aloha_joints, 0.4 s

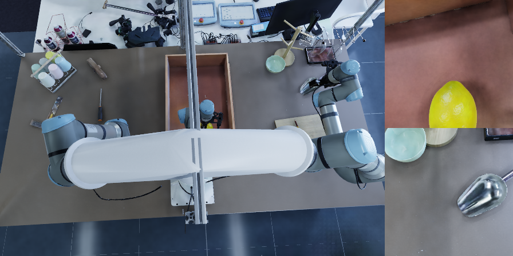R joints 91 -95 100 -80 137 11, 490 -787 241, 17 5 -99, -3 -100 -5, 88. L joints -19 -151 -79 -84 -103 28, 342 -105 84, 0 0 -100, -97 26 0, 86. Camera -170 -5 1633, 31 -1 -95, -6 -100 0
[-0.333, -2.643, -1.383, -1.464, -1.792, 0.490, 0.98, 1.586, -1.667, 1.738, -1.401, 2.384, 0.195, 1.00]

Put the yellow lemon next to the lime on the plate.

[-0.323, -2.659, -1.308, -1.525, -1.785, 0.532, 0.98, 1.586, -1.667, 1.738, -1.401, 2.384, 0.195, 1.00]
